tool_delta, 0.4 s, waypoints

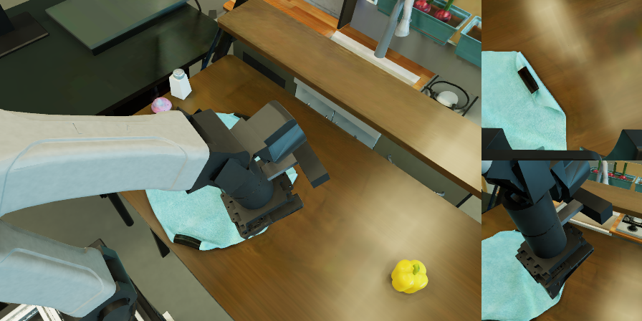R 13 549 247, 35 92 17, 40 2 -92, 43. Camera 619, 0 83 55, 100 0 0

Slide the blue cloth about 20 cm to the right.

R484500516498499499499
